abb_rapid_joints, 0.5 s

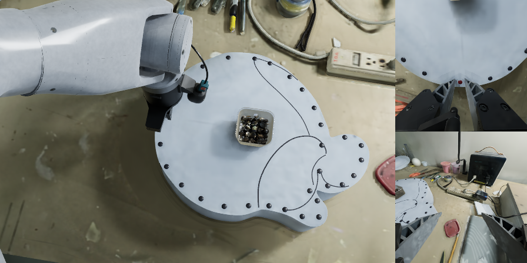R joints 12 34 -11 -119 65 33 31, 354 -414 210, 77 27 -58, 35 -94 4, 82. L joints 136 74 -119 -101 -75 28 -42, 394 114 110, 0 0 -100, -100 5 0, 20. Camera 118 4 852, 31 5 -95, 16 -99 0
T_ROB_R: MoveAbsJ [11.7,34.2,-10.9,-119.0,64.9,32.9,31.0], vmax, fine, tool0;
T_ROB_R: g_MoveTo 82.1;
T_ROB_L: MoveAbsJ [136.1,74.0,-118.9,-100.8,-75.0,28.3,-41.8], vmax, fine, tool0;
T_ROB_L: g_MoveTo 19.5;

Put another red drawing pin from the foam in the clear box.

T_ROB_L: MoveAbsJ [136.4,74.0,-118.9,-100.7,-75.1,28.3,-41.5], vmax, fine, tool0;
T_ROB_L: g_MoveTo 0.0;
